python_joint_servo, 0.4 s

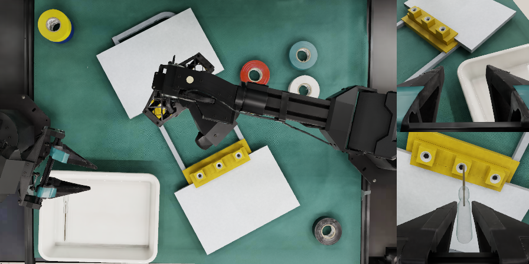R joints -11 38 -40 0 93 -148, 99 47 168, 0 -2 -100, -73 68 -1, 10. L joints -16 -62 77 -15 7 16, -75 230 196, -28 -88 -37, -95 31 -1, 39. Camera 33 20 884, -2 -2 -100, 2 -100 2
right.servo_j([-0.199, 0.655, -0.699, -0.001, 1.615, -2.583])
right.gripper.move(0.010)
left.servo_j([-0.278, -1.075, 1.338, -0.266, 0.122, 0.287])
left.gripper.move(0.039)

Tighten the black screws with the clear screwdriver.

right.servo_j([-0.209, 0.631, -0.655, 0.003, 1.574, -2.901])
right.gripper.move(0.000)
left.gripper.move(0.040)
